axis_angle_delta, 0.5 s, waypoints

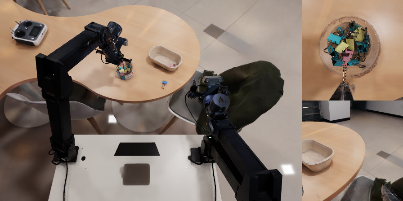R 291 -290 155, 99 4 -15, 4 -100 0, 87. L 412 113 121, 22 -12 -97, -39 -92 2, 2. Camera -186 -33 826, 49 -2 -87, 0 -100 3

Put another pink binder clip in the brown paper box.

right position: 0.0 0.0 0.0; gripper: 8.8
left position: -1.5 0.8 0.7; rotation: 0.19 -0.72 -0.67 2.6; gripper: 0.0
